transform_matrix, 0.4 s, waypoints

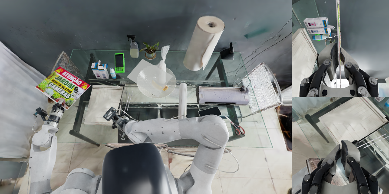R 346 165 239, 48 68 -55, 82 -57 0, 0. L 449 496 249, 100 -9 -2, 2 -1 100, 2. Camera 77 -32 1069, 45 1 -90, 3 -100 0
right matrix: 0.317 0.819 0.478 0.346 0.455 -0.573 0.681 0.165 0.832 0.002 -0.554 0.239; gripper: 0.000
left matrix: 0.094 0.016 0.995 0.449 0.996 -0.008 -0.094 0.496 0.007 1.000 -0.016 0.249; gripper: 0.002

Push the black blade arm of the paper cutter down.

right matrix: 0.349 0.819 0.456 0.323 0.494 -0.574 0.653 0.164 0.796 -0.002 -0.605 0.191
left matrix: 0.094 0.015 0.995 0.449 0.996 -0.007 -0.094 0.496 0.006 1.000 -0.016 0.249; gripper: 0.000
